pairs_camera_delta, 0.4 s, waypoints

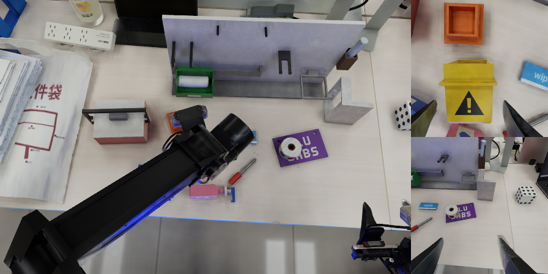R 306 122 544, -3 -67 74, 100 -3 1, 67. L -17 39 723, -12 -1 99, 95 -30 11, 77. Camera 759, 1 -31 -95

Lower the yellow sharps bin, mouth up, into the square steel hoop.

R: position x=+0 y=+0 z=+0 rotation rx=+0.0 ry=+0.0 rz=+0.2 grip=+1 | L: position x=-2 y=-1 z=+30 rotation rx=+0.1 ry=-0.1 rz=+0.4 grip=+1
